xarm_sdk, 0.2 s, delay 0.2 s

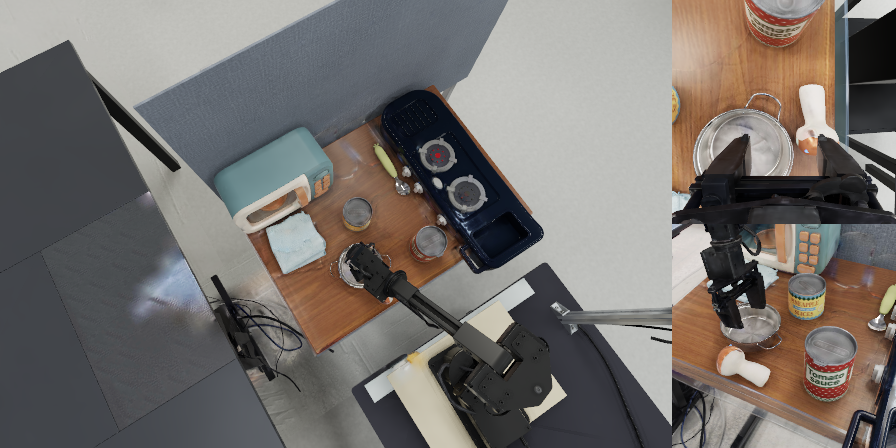R 261 54 88, -13 -22 -97, -99 0 14, 48. Camera 216 176 889, 21 -12 -97, -50 -87 0
arm.set_servo_cartesian([261.1, 53.6, 87.7, 172.0, -12.3, -88.2])
arm.set_gripper_position(839)

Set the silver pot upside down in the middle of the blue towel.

arm.set_servo_cartesian([308.0, 123.2, 71.8, 168.1, -38.6, -95.1])
arm.set_gripper_position(850)
